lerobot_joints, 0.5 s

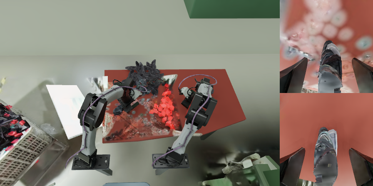R joints -29 120 87 -55 -9 -80, 340 -426 24, 11 12 -99, 78 -63 1, 87. L joints -28 119 84 -45 5 27, 349 45 17, 11 -16 -98, -83 -56 0, 87. Camera -141 -41 969, 54 -2 -84, -2 -100 1
{"right_j1.pos": -29.0, "right_j2.pos": 119.5, "right_j3.pos": 87.0, "right_j4.pos": -55.1, "right_j5.pos": -9.5, "right_j6.pos": -79.7, "right_grip.pos": 100, "left_j1.pos": -28.3, "left_j2.pos": 118.9, "left_j3.pos": 84.0, "left_j4.pos": -44.8, "left_j5.pos": 5.2, "left_j6.pos": 27.1, "left_grip.pos": 100}

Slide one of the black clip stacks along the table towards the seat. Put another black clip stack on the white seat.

{"right_j1.pos": -28.9, "right_j2.pos": 119.9, "right_j3.pos": 85.7, "right_j4.pos": -53.5, "right_j5.pos": -11.1, "right_j6.pos": -80.3, "right_grip.pos": 100, "left_j1.pos": -28.3, "left_j2.pos": 119.0, "left_j3.pos": 84.0, "left_j4.pos": -44.8, "left_j5.pos": 5.2, "left_j6.pos": 27.1, "left_grip.pos": 100}
